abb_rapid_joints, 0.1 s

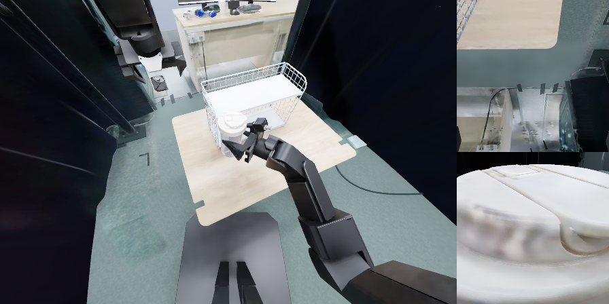R joints -3 9 17 -111 -24 36 29, 474 15 217, 53 85 -7, 85 -53 3, 67. L joints 113 -35 -110 102 -13 -79 4, 596 218 336, 39 16 -91, -37 93 1, 99. Torso joints 100. Base. Camera 218 24 544, 50 0 -86, 0 -100 0
T_ROB_R: MoveAbsJ [-2.7,9.0,16.6,-111.1,-23.9,36.0,28.7], vmax, fine, tool0;
T_ROB_R: g_MoveTo 67.4;
T_ROB_L: MoveAbsJ [112.8,-34.9,-110.0,102.4,-12.9,-78.9,4.3], vmax, fine, tool0;
T_ROB_L: g_MoveTo 99.5;
Set_torso [100.0];
Set_base [0.0,0.0,0.0];

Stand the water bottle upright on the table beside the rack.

T_ROB_R: MoveAbsJ [-1.2,9.0,16.8,-108.4,-21.0,37.3,24.0], vmax, fine, tool0;
T_ROB_R: g_MoveTo 52.5;
T_ROB_L: g_MoveTo 99.2;
Set_base [0.0,0.1,0.0];
